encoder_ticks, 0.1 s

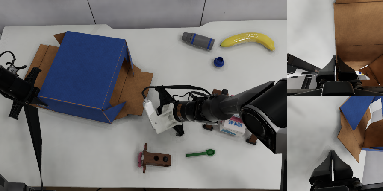R joints 35 119 -45 -45 -23 -42, 289 -14 21, 27 58 -77, 74 39 56, 0. L joints 22 114 -66 -25 63 -38, 305 340 67, -12 -43 -90, 96 -27 0, 2. Camera -11 -21 851, 40 5 -92, 1 -100 -5
2444,3404,1533,1538,1784,1572,0,2294,3344,1294,1769,2763,1617,2

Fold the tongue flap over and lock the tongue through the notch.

2446,3409,1528,1542,1786,1573,0,2293,3343,1293,1771,2771,1620,0
